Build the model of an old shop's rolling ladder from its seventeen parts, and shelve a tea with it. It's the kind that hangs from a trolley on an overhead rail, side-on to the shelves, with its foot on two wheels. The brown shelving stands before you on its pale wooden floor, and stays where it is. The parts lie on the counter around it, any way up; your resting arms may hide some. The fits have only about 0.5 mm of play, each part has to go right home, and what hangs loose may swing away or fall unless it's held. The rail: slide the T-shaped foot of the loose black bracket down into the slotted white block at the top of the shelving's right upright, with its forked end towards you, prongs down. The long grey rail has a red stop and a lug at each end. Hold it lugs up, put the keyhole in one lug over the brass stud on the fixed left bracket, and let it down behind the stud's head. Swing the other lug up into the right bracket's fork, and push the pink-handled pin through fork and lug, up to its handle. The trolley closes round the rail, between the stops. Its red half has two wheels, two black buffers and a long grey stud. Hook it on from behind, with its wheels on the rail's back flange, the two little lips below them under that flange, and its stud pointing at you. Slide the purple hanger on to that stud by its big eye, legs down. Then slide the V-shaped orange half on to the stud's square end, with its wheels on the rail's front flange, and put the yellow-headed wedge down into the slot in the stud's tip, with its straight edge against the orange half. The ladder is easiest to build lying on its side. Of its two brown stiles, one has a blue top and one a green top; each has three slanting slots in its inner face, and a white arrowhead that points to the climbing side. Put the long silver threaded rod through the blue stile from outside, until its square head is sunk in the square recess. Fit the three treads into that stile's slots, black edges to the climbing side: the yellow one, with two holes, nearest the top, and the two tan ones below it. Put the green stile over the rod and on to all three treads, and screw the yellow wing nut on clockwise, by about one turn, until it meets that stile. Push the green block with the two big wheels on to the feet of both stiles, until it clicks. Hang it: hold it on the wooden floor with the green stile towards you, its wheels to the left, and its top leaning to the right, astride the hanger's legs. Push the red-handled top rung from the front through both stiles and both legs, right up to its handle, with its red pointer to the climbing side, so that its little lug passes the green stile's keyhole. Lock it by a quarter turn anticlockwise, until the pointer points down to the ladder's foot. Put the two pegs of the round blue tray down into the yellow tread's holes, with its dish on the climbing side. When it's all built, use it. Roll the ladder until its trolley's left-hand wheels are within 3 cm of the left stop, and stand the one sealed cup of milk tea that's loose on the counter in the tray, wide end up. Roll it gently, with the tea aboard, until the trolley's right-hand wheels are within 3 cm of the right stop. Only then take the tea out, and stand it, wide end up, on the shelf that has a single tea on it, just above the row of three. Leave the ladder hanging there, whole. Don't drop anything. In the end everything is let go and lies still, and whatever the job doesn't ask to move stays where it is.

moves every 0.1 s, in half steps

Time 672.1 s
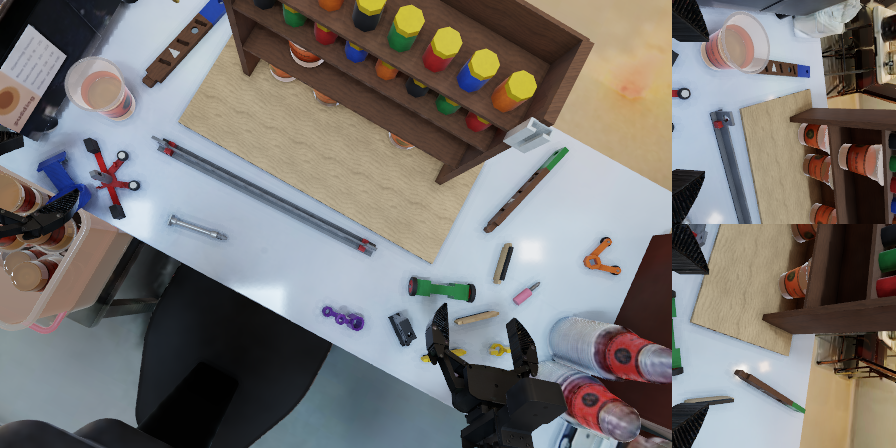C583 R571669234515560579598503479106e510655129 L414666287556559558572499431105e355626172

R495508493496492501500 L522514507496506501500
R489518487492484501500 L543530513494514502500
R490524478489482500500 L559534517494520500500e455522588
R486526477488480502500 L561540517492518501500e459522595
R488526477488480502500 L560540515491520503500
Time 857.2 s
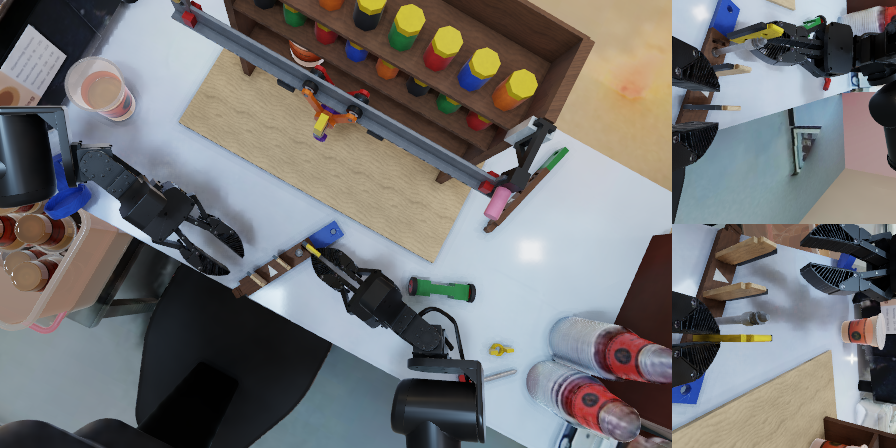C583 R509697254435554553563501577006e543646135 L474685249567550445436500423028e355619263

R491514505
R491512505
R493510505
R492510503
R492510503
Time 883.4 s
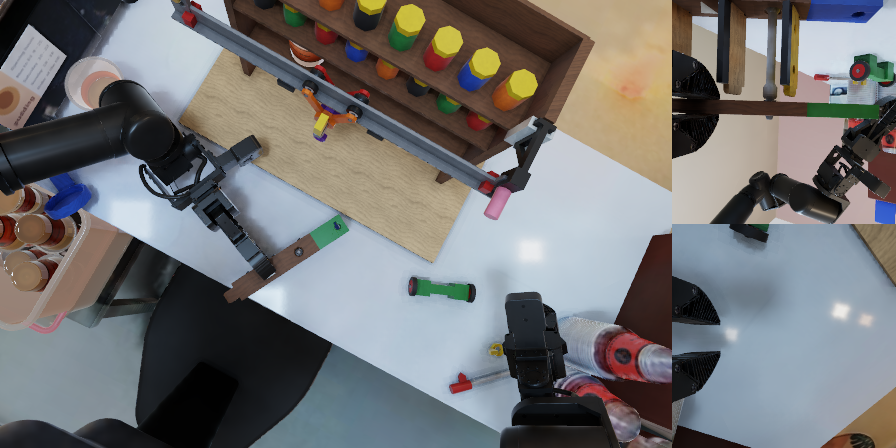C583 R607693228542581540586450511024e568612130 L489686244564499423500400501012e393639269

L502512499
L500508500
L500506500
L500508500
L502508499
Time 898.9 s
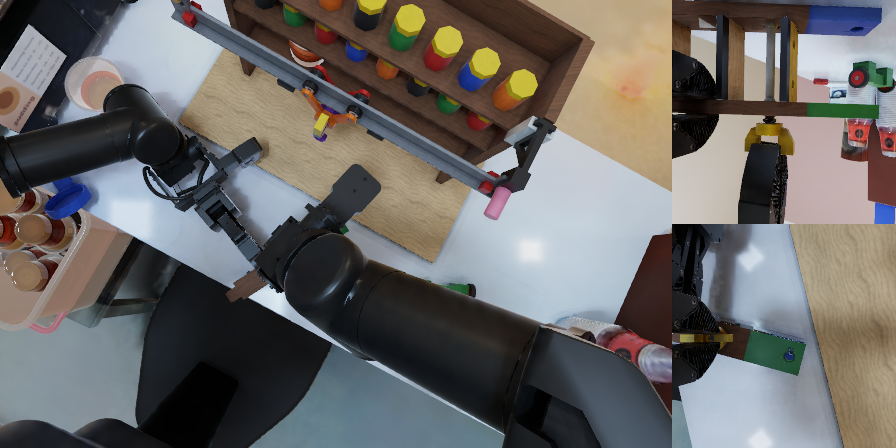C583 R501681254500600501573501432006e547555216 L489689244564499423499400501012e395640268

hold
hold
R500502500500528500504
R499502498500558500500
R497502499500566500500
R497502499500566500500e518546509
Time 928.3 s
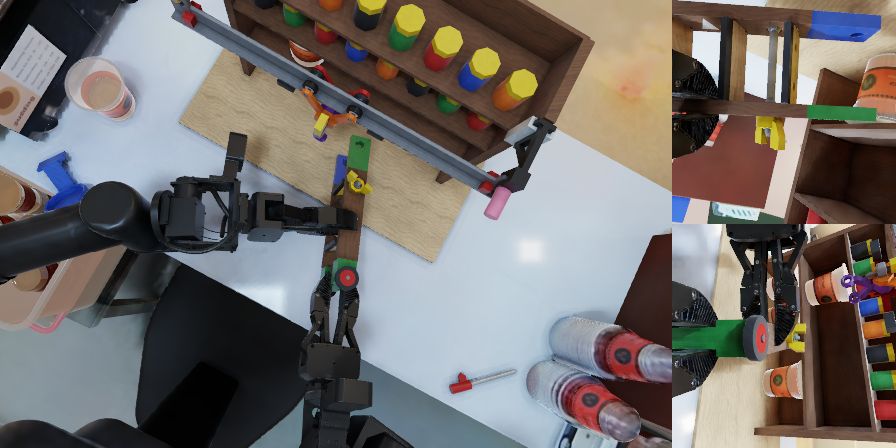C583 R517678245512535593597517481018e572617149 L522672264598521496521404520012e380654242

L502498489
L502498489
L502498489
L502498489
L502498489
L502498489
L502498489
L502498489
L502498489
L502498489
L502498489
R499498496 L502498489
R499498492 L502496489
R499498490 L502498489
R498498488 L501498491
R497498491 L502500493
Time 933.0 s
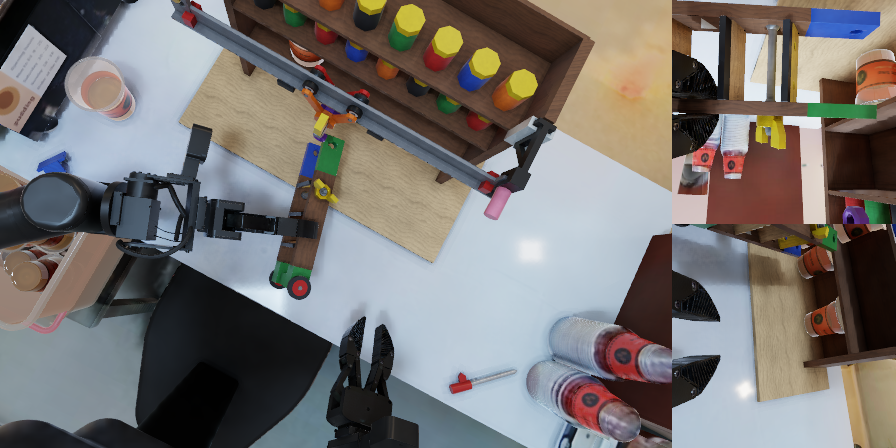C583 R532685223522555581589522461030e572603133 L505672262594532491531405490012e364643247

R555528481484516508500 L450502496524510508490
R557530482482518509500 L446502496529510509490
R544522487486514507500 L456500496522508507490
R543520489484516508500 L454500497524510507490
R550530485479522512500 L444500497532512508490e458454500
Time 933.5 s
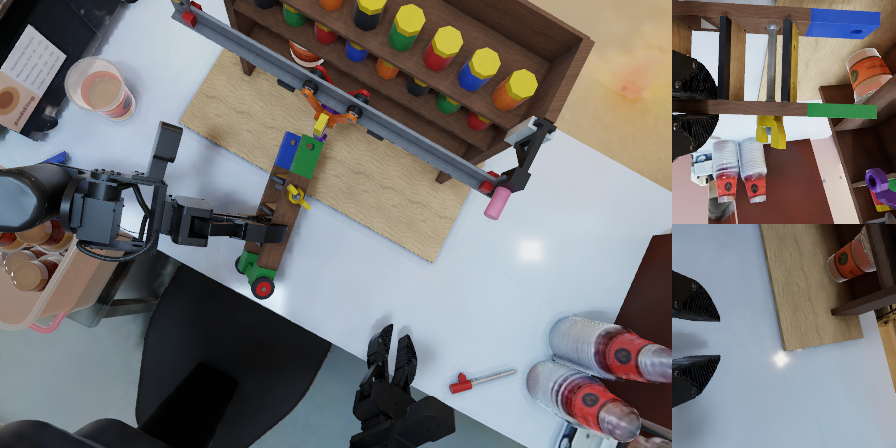C583 R545694218528570565580521443030e571598130 L493672261591540492535413465012e354633249

R546522492478522510500 L440500498536512506490e453446498
R538518495478522510500 L444498497535512503490
R530510500478524510500 L451498498535512496490
R525508500475524509500 L455496499533512492490
R517502505478522510500 L461498499531512487490
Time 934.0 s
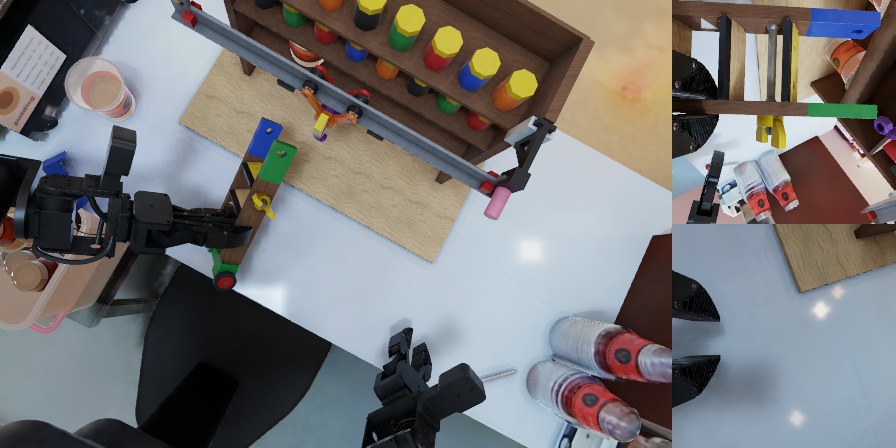C583 R554700214532586539563511423030e573597132 L480671261592539495527429435012e344618249

R517500505478522510500 L468498501530512483490
R515498499478522510505 L475500502528512482490
R518494498478522510505 L481500507527512480490
R525494487476522511500 L485502512527512480490
R530492483478522510500 L488504513528512482490
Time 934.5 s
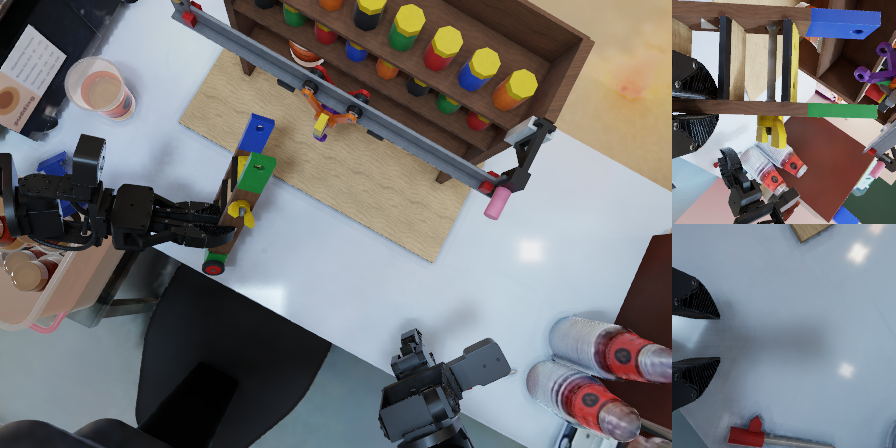C583 R557700210527596511544497410034e575597137 L475670263597523491505446416012e341616247

R539492471479522512500 L493506517530514483490
R542492464477520514500 L497508520531516487490
R554490455477522512500 L501508527530516489490
R557490452479522514500 L504506528531514491490
R542494468488514508500 L504504522520508495490
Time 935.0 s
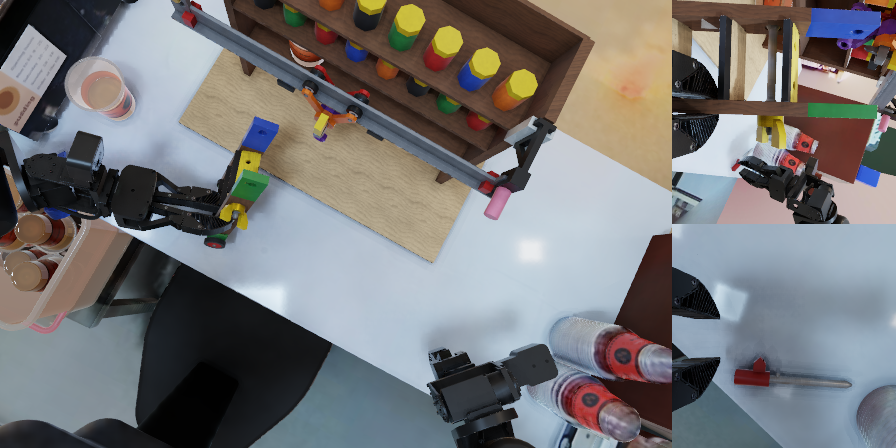C583 R566699199514598488530484406035e574594135 L475672266597517482488470406012e344623245

R542494468487514507500 L505504520518508498490
R540494452481516513500 L505508521527514497490
R545494461486514507500 L505504521521510495490e518528498
R526496484494508502500 L507506527524510496490
R506498498 L511510530530514496490
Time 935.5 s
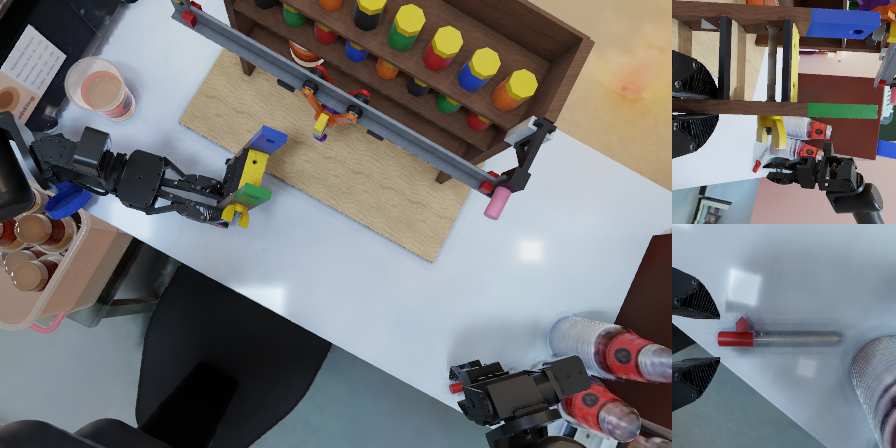C583 R574698191506597476522475406035e574592134 L476674271594520474475491404012e349630246

L513510538534516494490
L513512536532516495490
L515514543520508495490
L519514548505500496490
L522514551497496497490
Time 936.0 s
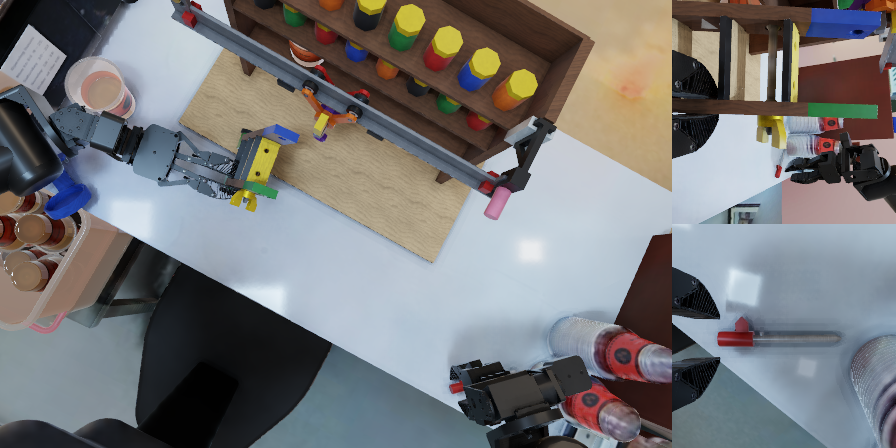C583 R574698192506597476522475405035e574592134 L479679281593522469466508406012e359638249

L526514555492492496490
L517508536494494496490
L515506531
L518504534497498499490
L520502538
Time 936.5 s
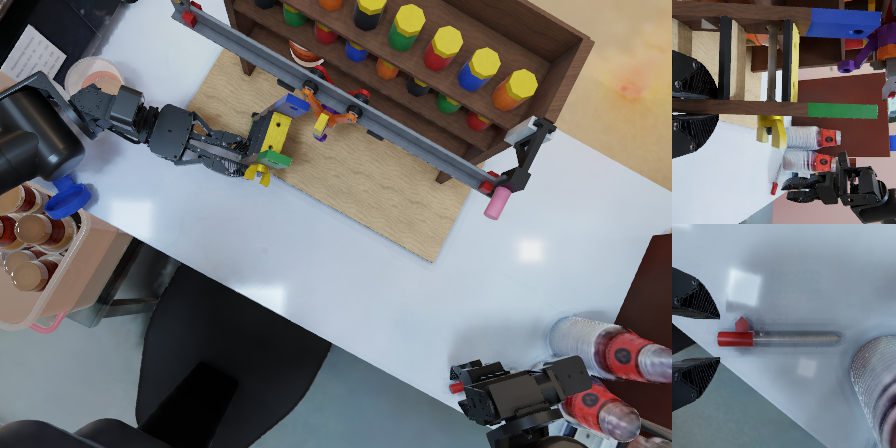C583 R574698192506597476522475405035e574592134 L483681289594519471469505405012e367642251

L512502521
L510500518
L510502518
L511500519
L508500516
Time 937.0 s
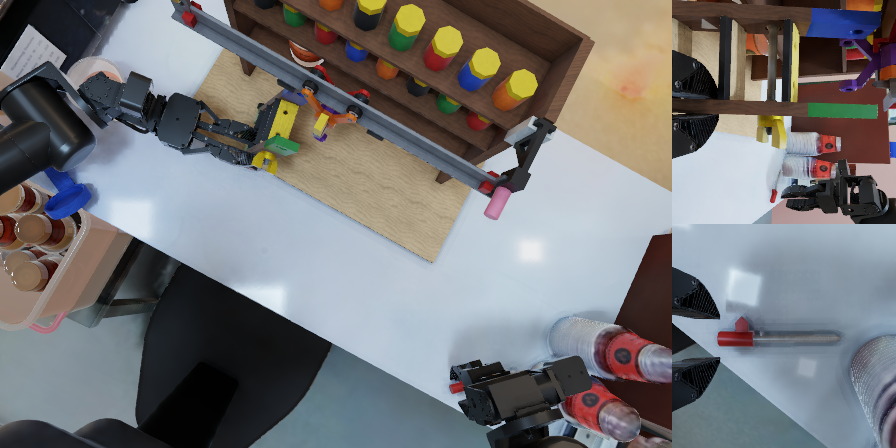C583 R574698192506597476521475405035e574592134 L486682295594519471470505405012e372644254

L507500513
L506500511
L508500510
L506500511
L506500511
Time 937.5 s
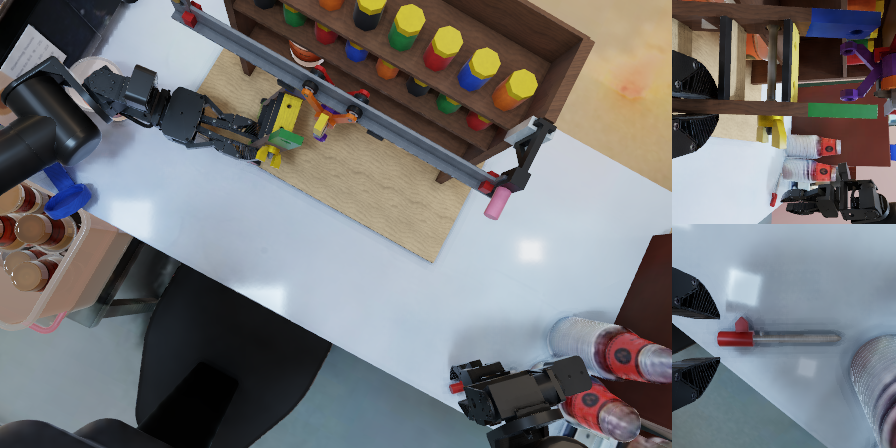C583 R574698191506597476521475405035e574592134 L488682297594519471470505405012e374644255

L505500507
L503500503
hold
hold
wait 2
R499506496507500502500 L506500504502500499490
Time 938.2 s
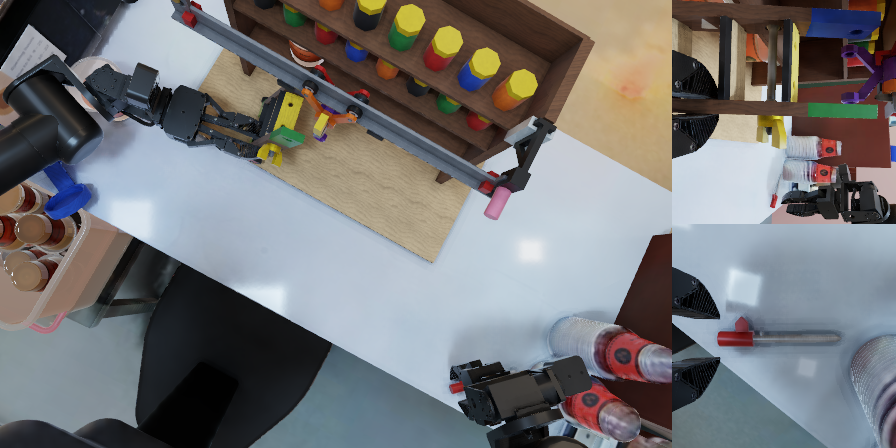C583 R574698192505597477521477405035e574592133 L488682298594519471470505405012e375645255

R500510494513500502500 L510502509504502501490
R500514487514500504500 L514502504
R496514489515500505500 L516500497
R498514488515500505500 L514500493
R500516487516500503500 L513498493
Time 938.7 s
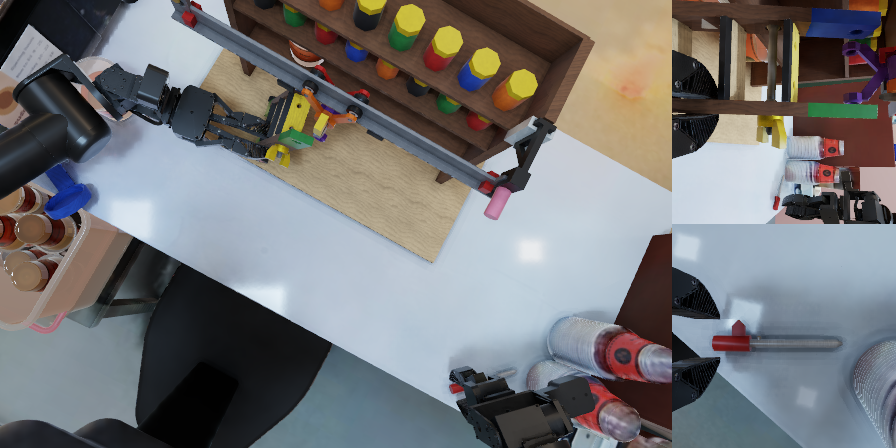C583 R574701191502600490522490403035e571589127 L491682298594520471469507405012e377645256

R499516485516500503500 L511498500
R497516484515500505500 L508500506
R496526489508500504500 L505500507498506501490
R501538491503500501500 L501500504494514502490
R495538498 L504496505494516502490
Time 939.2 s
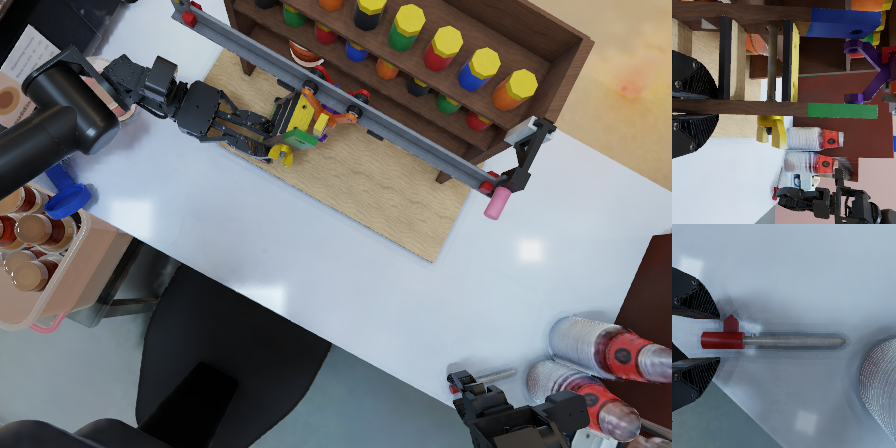C583 R575707189500600502522502402035e569587124 L492683298591520463462504408012e382645259

R496532495 L504498505494516502490
R495520498 L504498505494514502490
R497508497 L505496507496514501490
R497504499500500500465 L507496502498508501490
R498502501500500500465 L514496497
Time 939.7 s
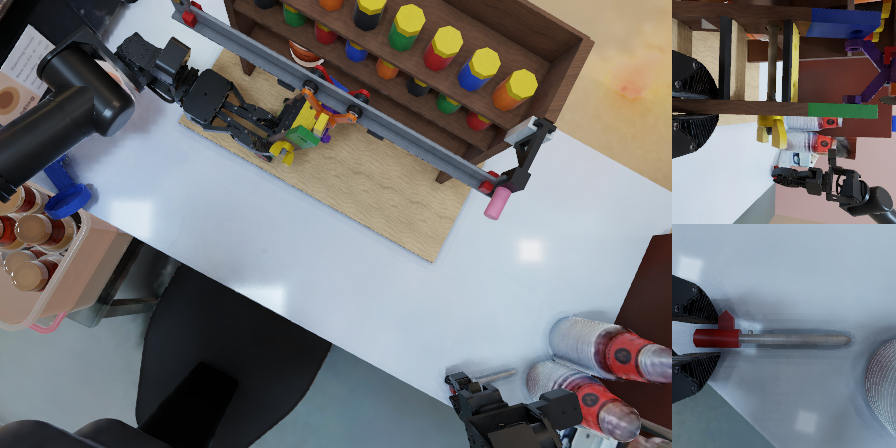C583 R575710189500600501522501402021e570588125 L494682298586520453452500412012e390644263

R497502499500500500475 L516502490497500499490
R497502499501500502484 L519504487496500495490
R496502499501500502484 L519504487
R497502499500500500484 L515504488497500497490
R497484499 L508502493
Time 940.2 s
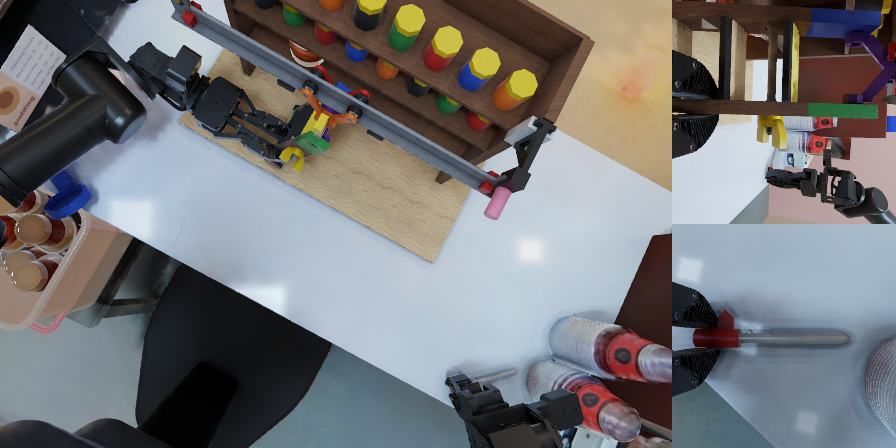C583 R575710188500600501522501402017e570588125 L498683295587517453452500412012e393645262

R496470499 L503502497
R499472504
R500478506
R497478503
R498478505
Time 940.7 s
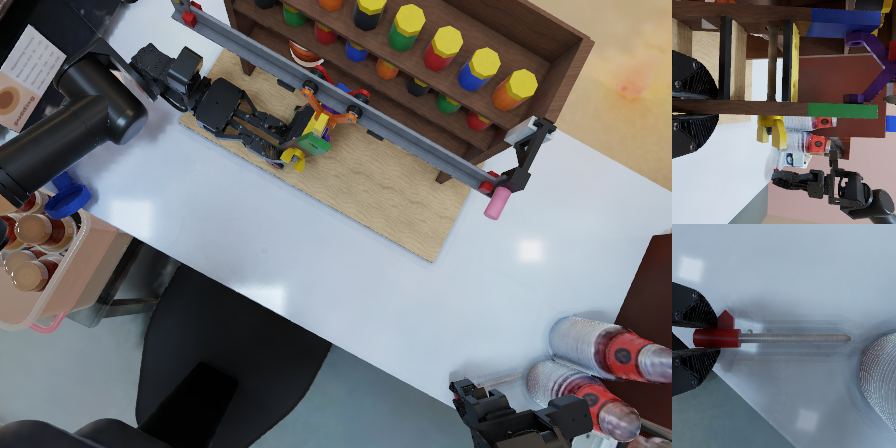C583 R575704188500600501522501402017e568586122 L498683295587516453452500412012e393645262

R499482504
R499486504
R499488503
R497488503
R499488503
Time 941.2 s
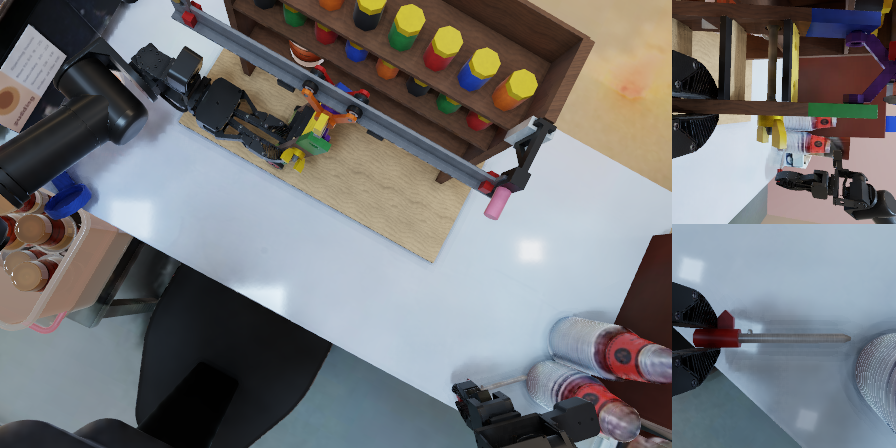C583 R575700188500600501522501402017e567585120 L498683295587516453452500412012e393645262

R497488503
R499492503
R497496503
hold
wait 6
R483488519501492502490
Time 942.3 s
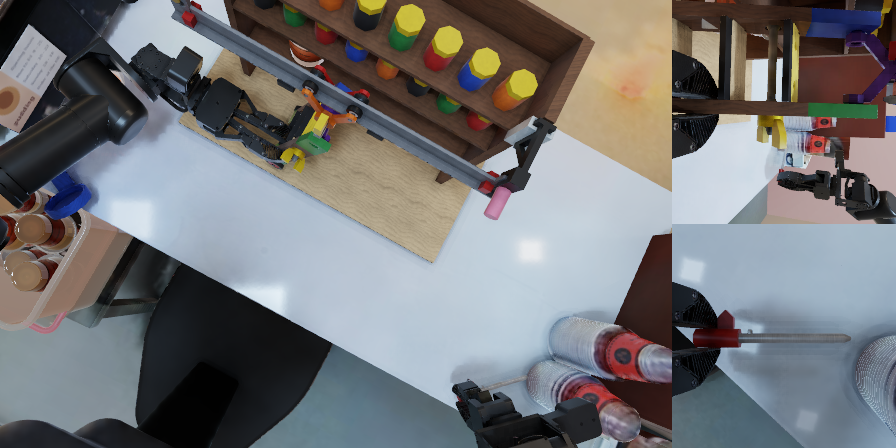C583 R574699189500600501523501403017e567585120 L498683295587516453452500412012e393645262

R466478535501482504490 L502500499
R454472550504476505490
R452470551502476506490 L503500497
R450470551502476506490
R470482534503484503490
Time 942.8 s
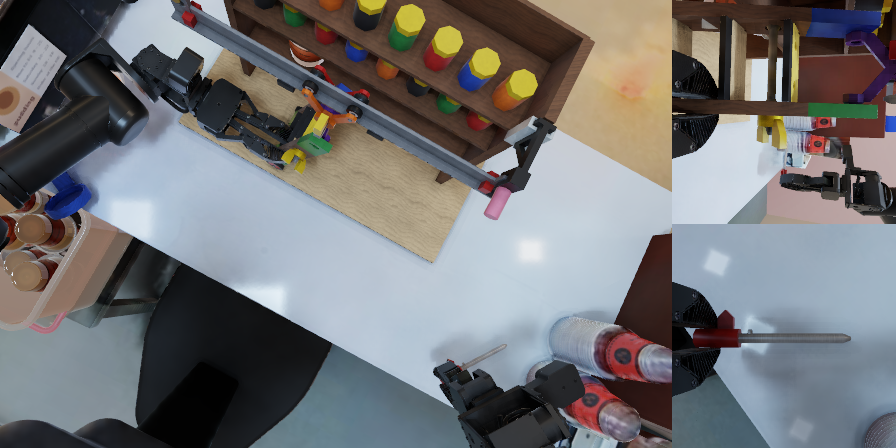C583 R564692199495600502540504408017e570587125 L499683295587516453452500412012e393646262

R466482531503484503490
R456476537501480504490
R445470549502476506490 L502500499
R466482531503484503490
R464482530503484503490
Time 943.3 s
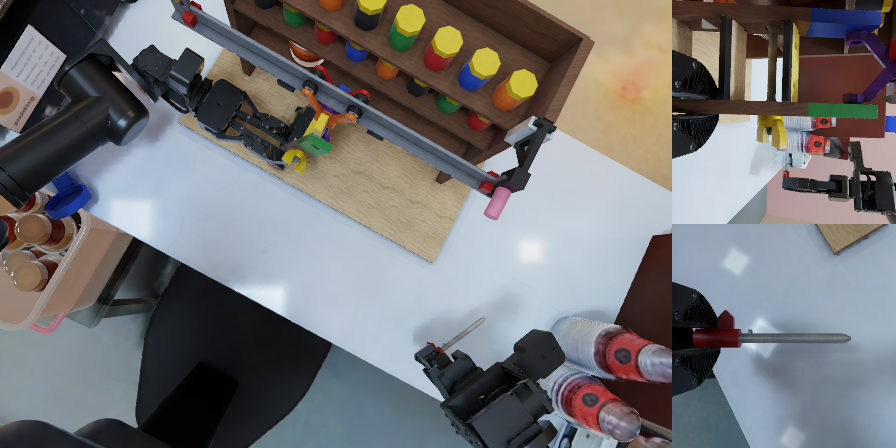C583 R554687207492600502553506416017e573589130 L499683295587516453452500412012e393646262

R450478532501478504490
R439472543503474503490
R463484528503484501490
R460484525502482499490
R448480527500478500490
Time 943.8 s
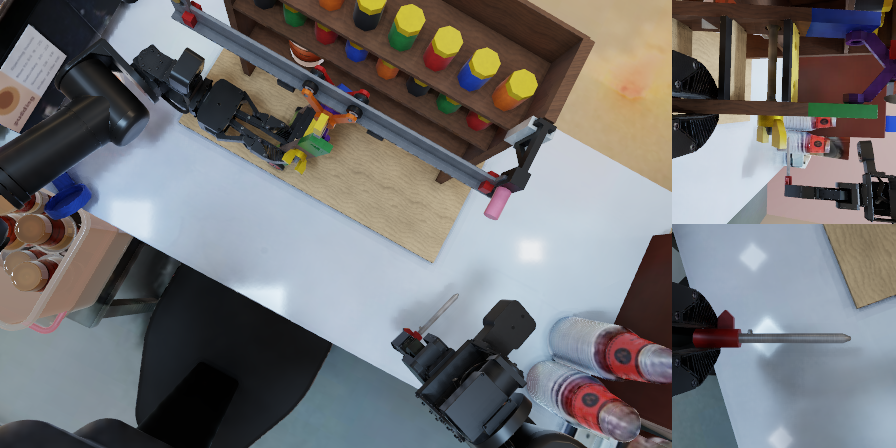C583 R543682214490600501567507426017e575592139 L499683295587516453452500412012e393646262

R432476535503474501490
R459484523502484499490
R456484520502484499490
R445480526501480497490
R430476531502476499490
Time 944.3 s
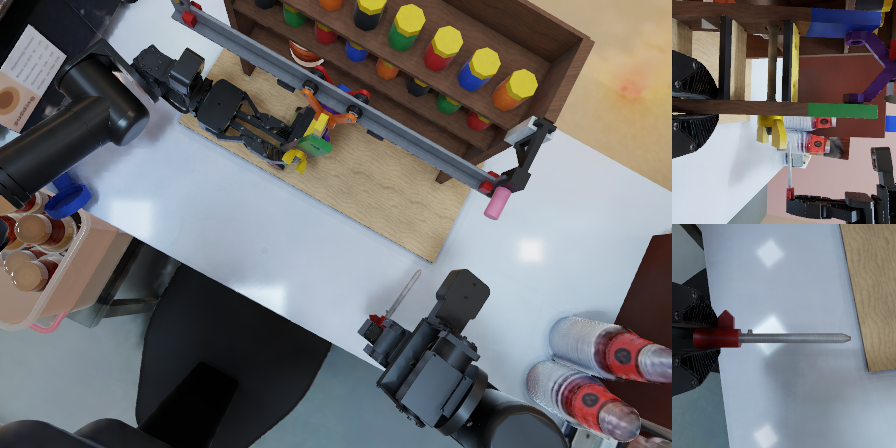C583 R529677221491600501579507439017e578595150 L499683295587516453452500412012e394646262

R456486520502484499490
R459484521504488501490e505494545
R448478527504486499490e504490558
R436474529504482499490
R457486517502488499490
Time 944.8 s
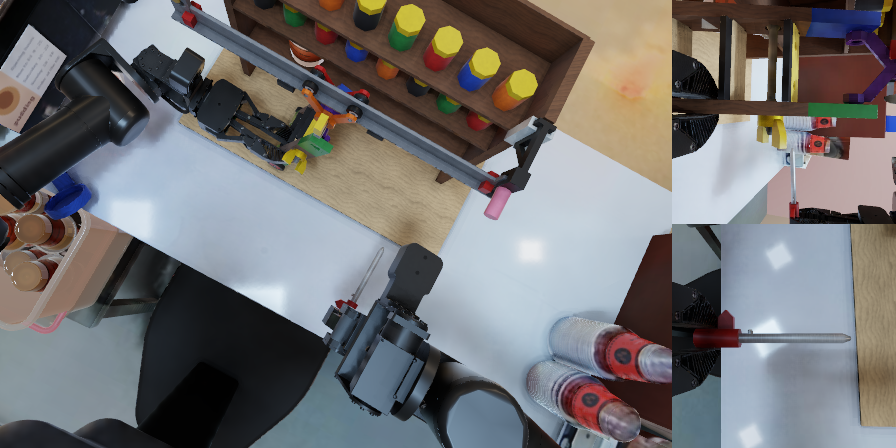C583 R517672227492600502586508449017e579595164 L499683295587516453452500412012e394646262

R460484520503492503490
R450474532506494504490
R441470538508492504490
R461480522505494502490e496480544
R464478525506498504490e496474537
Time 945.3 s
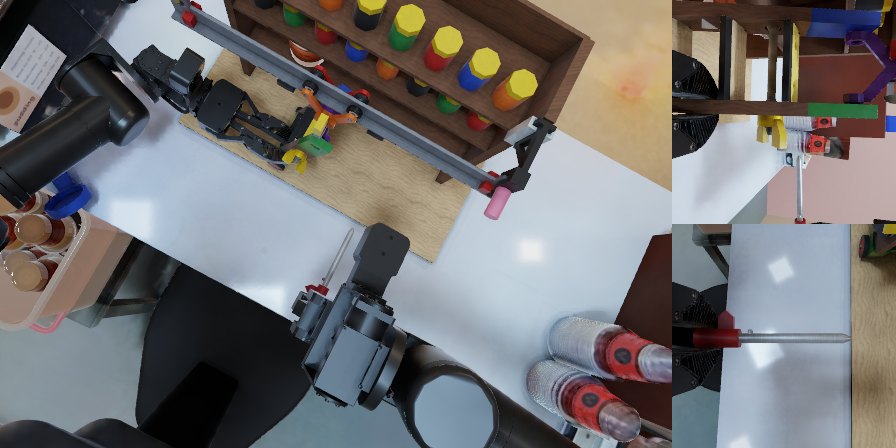C583 R506666234488599506588513454017e578594175 L499683295587516453452500412012e394646262

R460472537506500506490
R449468541509498507490
R468478530506500504490
R468476530506500506490
R461470541509502507490
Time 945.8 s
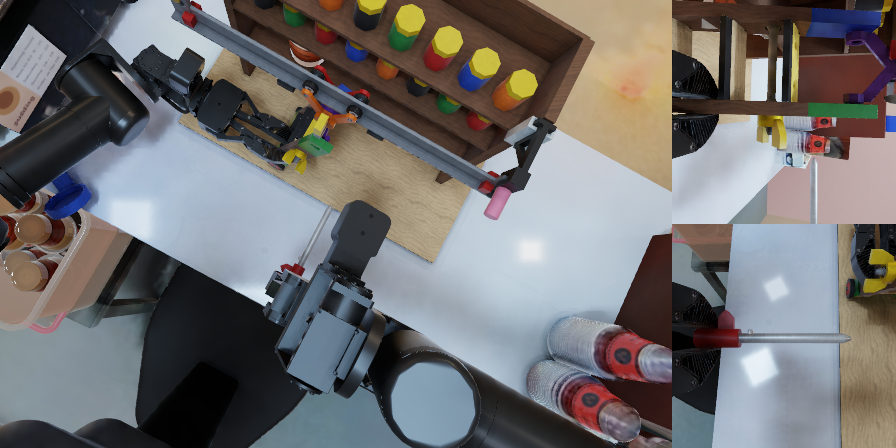C583 R496659242483598512586521454017e576591184 L499683295587516453452500412012e394646262

R455464548510504509490
R469476532506502506490
R476480528506500504490
R474480528504502505490
R474478528504502505490
